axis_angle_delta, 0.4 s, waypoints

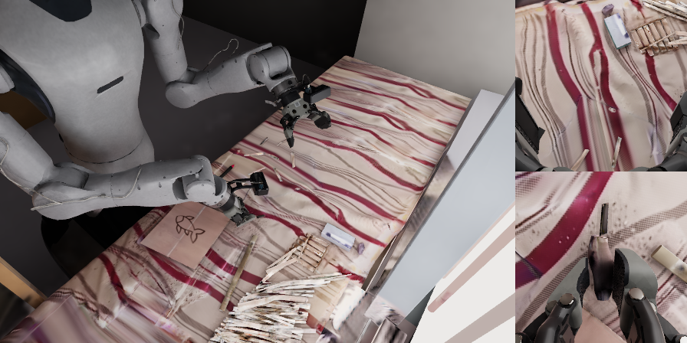R 394 132 27, 30 41 -86, 81 -59 0, 21. L 458 346 231, 78 -22 -58, -27 -96 -1, 121. Camera 773 -302 859, -42 53 -74, 78 62 0

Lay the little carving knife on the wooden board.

right position: 0.3 0.0 2.8; rotation: 0.61 -0.69 -0.39 0.6; gripper: 0.0
